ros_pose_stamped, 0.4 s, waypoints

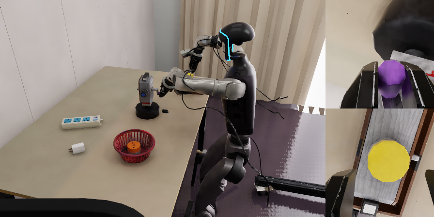R 297 -310 140, 23 12 -97, 45 -89 0, 53. L 369 -18 108, 52 -19 -83, -16 94 -32, 17. Camera -97 1120 756, 32 -80 -51, -93 -37 0
right_pose: {position: {x: 0.2968, y: -0.3098, z: 0.1403}, orientation: {x: -0.965, y: -0.228, z: -0.126, w: 0.032}}
right_gripper: {position: 0.0535}
left_pose: {position: {x: 0.3694, y: -0.0180, z: 0.1083}, orientation: {x: -0.120, y: 0.949, z: -0.135, w: 0.259}}
left_gripper: {position: 0.0168}

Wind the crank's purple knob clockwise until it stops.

right_pose: {position: {x: 0.2968, y: -0.3100, z: 0.1403}, orientation: {x: -0.965, y: -0.227, z: -0.126, w: 0.031}}
right_gripper: {position: 0.0541}
left_pose: {position: {x: 0.3689, y: -0.0032, z: 0.1058}, orientation: {x: -0.126, y: 0.949, z: -0.125, w: 0.260}}
left_gripper: {position: 0.0000}
